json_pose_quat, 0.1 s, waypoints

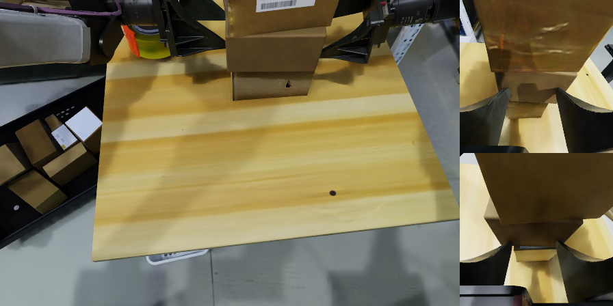R 466 -151 135, 3 97 -23, 99 1 17, 69. L 465 17 153, 0 -100 -1, -99 0 12, 69. Camera 53 -16 528, 44 3 -90, 2 -100 -3
{"right": {"position": [0.466, -0.151, 0.135], "rotation": [0.392, -0.512, -0.592, -0.483], "gripper": 0.069}, "left": {"position": [0.465, 0.017, 0.153], "rotation": [0.528, 0.530, -0.473, 0.466], "gripper": 0.069}}

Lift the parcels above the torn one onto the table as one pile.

{"right": {"position": [0.436, -0.132, 0.195], "rotation": [0.416, -0.491, -0.586, -0.493]}, "left": {"position": [0.445, 0.002, 0.198], "rotation": [0.517, 0.515, -0.484, 0.484], "gripper": 0.068}}
